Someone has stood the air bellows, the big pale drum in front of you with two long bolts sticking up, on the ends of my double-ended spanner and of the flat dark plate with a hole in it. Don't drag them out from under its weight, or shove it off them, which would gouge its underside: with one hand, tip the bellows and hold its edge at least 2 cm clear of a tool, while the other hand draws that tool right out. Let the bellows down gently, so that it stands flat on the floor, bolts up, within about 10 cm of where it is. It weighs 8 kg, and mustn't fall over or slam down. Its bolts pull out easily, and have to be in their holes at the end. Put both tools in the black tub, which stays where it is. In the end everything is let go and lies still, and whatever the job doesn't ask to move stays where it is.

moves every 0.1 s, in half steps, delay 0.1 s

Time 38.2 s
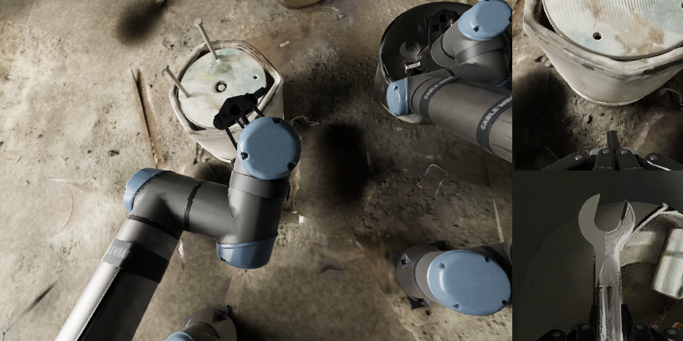C570 R586702373498596529600500507024 L474649302477591534583500556000

R501530498
R501522498
R501516498
R501514498
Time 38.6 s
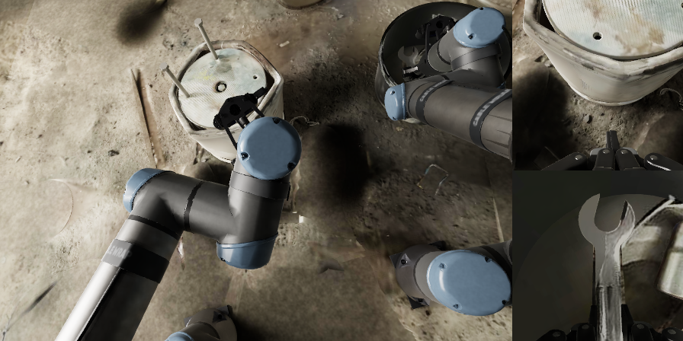C570 R586705373498596529600500507024 L474649302477591534583500556000

R501512498
R501508498
R501506498
R501504498
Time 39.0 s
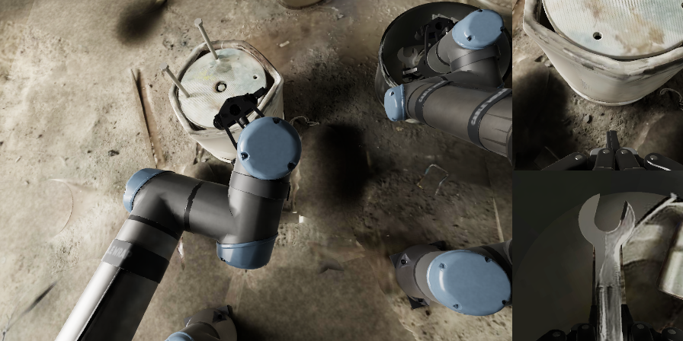C570 R586706373498596529600500507024 L474649302477591534583500556000

R501504498
R501504498
R501504498
R501504498
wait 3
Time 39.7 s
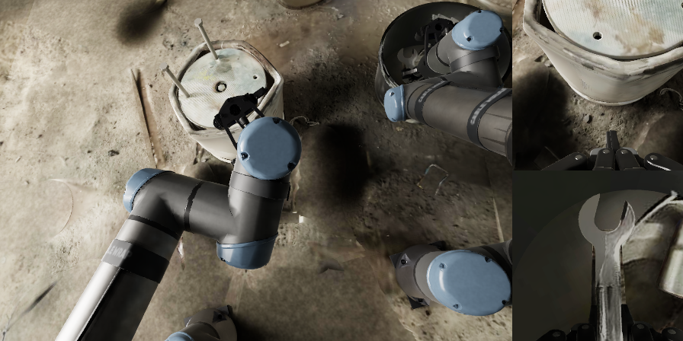C570 R586707373498596529600500507024 L474649302477591534583500556000

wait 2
R498498499500500500530 L500500500500500500540
R498498499500500500530 L500500500500500500540
R498498499500500500530 L500500500500500500540
R500498500500500500530 L500500500500500500540
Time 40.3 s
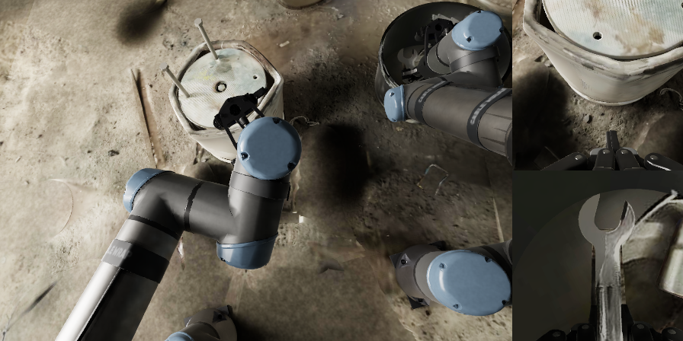C570 R586707373498596529600500507028 L474649302477591534583500556014

R500480500500500500526 L500500500500500500540
R500462500500500500512 L500500500500500500540
R500422500 L500500500500500500540
R499384502 L500500500500500500540
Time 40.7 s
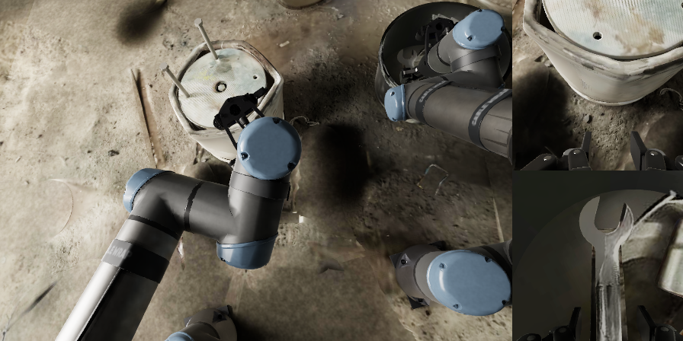C570 R586704372498596528600500507054 L474649302477591534583500556052

R499342502 L500500500500500500535
R499310502 L500500500500500500522
R500288500 L500500500500500500508
R498276499 L500500500500500500507
